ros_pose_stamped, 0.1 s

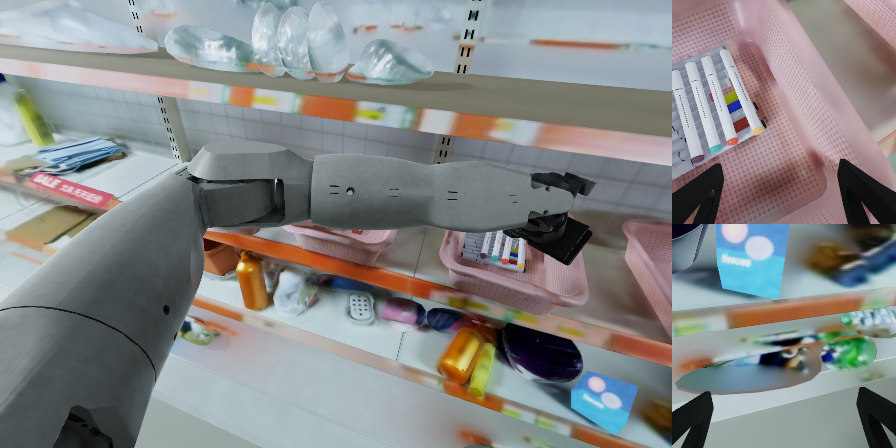R 600 -277 -201, 79 -8 -61, 1 -99 14, 89. L 739 29 152, 68 -18 -71, -28 -96 -2, 70. Base. Head 33 36. Camera 112 80 546, 66 46 -59, 57 -82 1
right_pose: {position: {x: 0.6000, y: -0.2775, z: -0.2005}, orientation: {x: 0.898, y: 0.037, z: 0.435, w: 0.060}}
right_gripper: {position: 0.0893}
left_pose: {position: {x: 0.7387, y: 0.0286, z: 0.1523}, orientation: {x: 0.914, y: -0.134, z: 0.379, w: 0.045}}
left_gripper: {position: 0.0702}
base: {forward: 0.0000, left: 0.0000, turn_left: 0.000}
head: {pan: 0.578, tilt: 0.628}

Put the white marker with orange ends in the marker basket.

finished: true
